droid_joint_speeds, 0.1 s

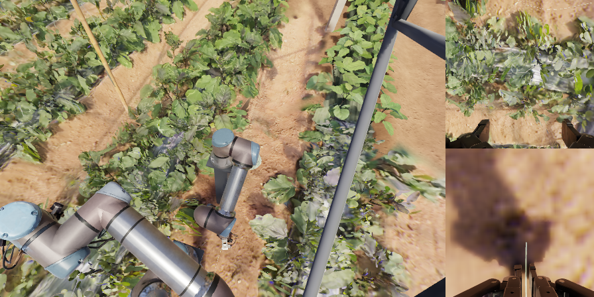R joints 175 37 75 -203 -87 3, -121 10 88, -5 3 -100, -99 13 5, 12. L joints 73 -127 113 -102 -82 -16, 366 362 1214, 46 -1 -89, -1 100 -1, 88. Camera -215 348 1941, 17 -52 -83, -95 -32 0

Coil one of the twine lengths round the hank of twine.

[0.00, 0.00, 0.00, 0.00, 0.00, 0.00, 1.00, 0.00, 0.00, 0.00, 0.00, 0.00, 0.00, 0.00]
